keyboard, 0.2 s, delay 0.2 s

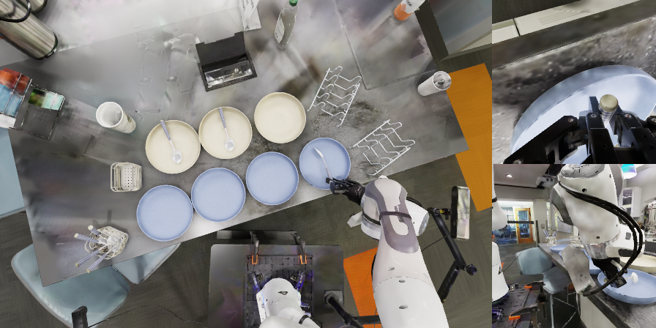R 392 946 25, -44 82 37, -90 -40 -18, 15. Camera 988, 6 99 9, 100 -6 0

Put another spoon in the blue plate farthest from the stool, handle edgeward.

> x15
